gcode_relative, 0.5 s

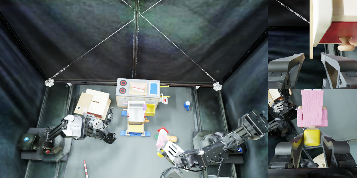R -86 -125 350, 17 52 -83, -49 -69 -53, 32. L 159 291 108, 67 74 -2, -1 -2 -100, 31. Camera -214 14 1245, 44 -1 -90, 2 -100 2

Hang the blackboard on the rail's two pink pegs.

T1 G91 G1 X-0.2 Y-0.4 Z0.3 A0.0 B0.0 C0.0 S0.0
T2 G91 G1 X0.4 Y0.3 Z0.2 A0.1 B-0.1 C0.1 S30.1
